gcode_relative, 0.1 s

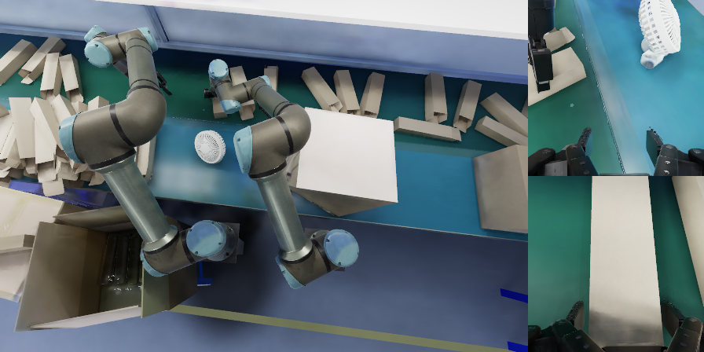R 713 315 24, 30 21 -93, 21 -97 -15, 82. L 604 527 140, -20 -54 -82, -94 34 1, 60. Camera -40 34 972, 34 2 -94, 7 -100 1

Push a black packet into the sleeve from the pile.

T1 G91 G1 X-4.4 Y-2.8 Z12.1 A0.0 B0.0 C0.0 S87.6
T2 G91 G1 X0.0 Y0.0 Z0.0 A0.0 B0.0 C0.0 S59.3
